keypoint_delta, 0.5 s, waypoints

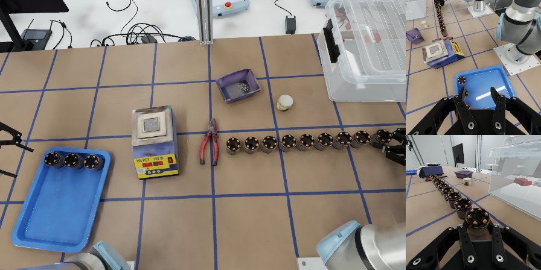R 569 767 316, -71 47 52, 59 0 80, 50. L -516 562 186, 48 86 -15, -31 0 -95, 70. Camera 793, -5 91 41, 100 6 0

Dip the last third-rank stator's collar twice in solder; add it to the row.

R498505500487500482513501518 L500500500497500496500501504
